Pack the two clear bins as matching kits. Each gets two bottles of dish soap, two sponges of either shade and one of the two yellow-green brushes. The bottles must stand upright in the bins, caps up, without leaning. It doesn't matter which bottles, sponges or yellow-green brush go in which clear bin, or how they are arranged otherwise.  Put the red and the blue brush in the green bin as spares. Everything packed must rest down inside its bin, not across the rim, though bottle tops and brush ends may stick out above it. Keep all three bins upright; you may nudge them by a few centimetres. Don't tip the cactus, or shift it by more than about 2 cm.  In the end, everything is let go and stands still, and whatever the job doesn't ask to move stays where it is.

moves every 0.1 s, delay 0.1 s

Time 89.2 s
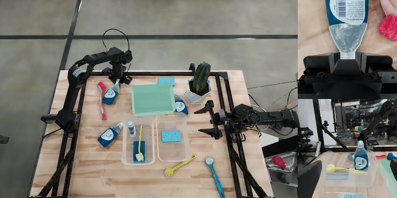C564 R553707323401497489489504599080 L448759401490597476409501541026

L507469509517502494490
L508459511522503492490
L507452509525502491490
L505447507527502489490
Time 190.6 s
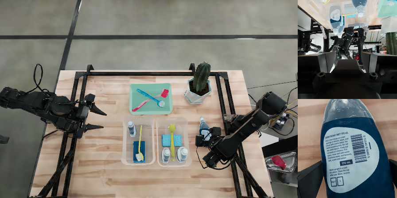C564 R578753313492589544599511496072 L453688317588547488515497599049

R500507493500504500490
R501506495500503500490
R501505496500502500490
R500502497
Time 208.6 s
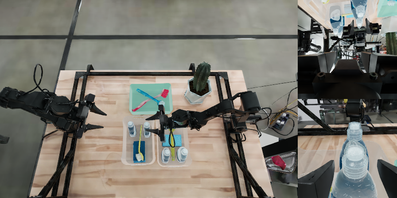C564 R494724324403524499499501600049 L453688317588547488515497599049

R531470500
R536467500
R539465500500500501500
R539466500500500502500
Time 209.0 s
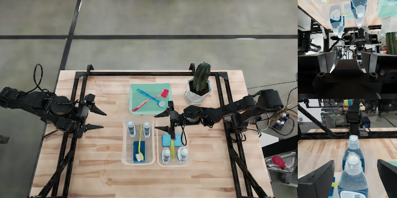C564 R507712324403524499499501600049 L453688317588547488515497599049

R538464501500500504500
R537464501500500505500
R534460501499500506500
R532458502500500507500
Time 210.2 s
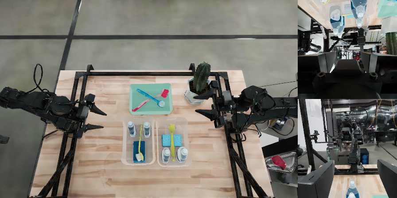C564 R543660326400493499499502600049 L453688317588547488515497599049

R532464502500500509500
R531469502500500508500
R518483501500499504500
R507494500
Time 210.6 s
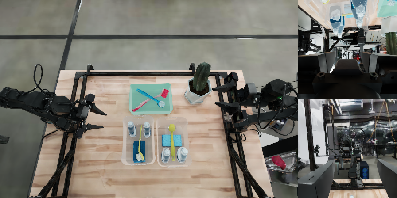C564 R556646327402481499499502600049 L453688317588547488515497599049

hold
hold
hold
hold
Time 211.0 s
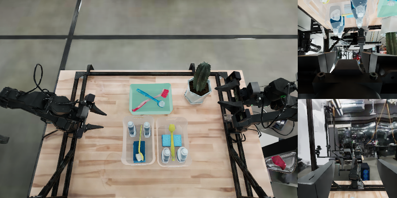C564 R557645327402480498498502600049 L453688317588547488515497599049

hold
hold
hold
hold
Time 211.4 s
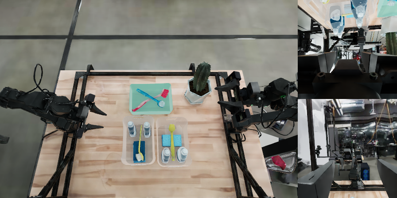C564 R557645327402480498498502600049 L453688317588547488515497599049

hold
hold
hold
hold
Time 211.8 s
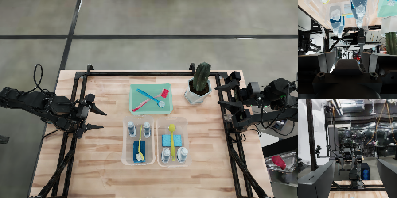C564 R557645327402480498498502600049 L453688317588547488515497599049

hold
hold
hold
hold
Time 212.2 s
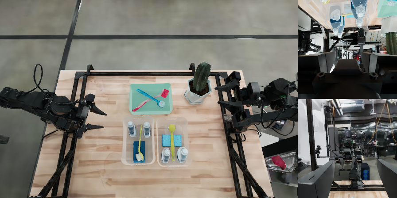C564 R557645327402480498498502600049 L453688317588547488515497599049

done
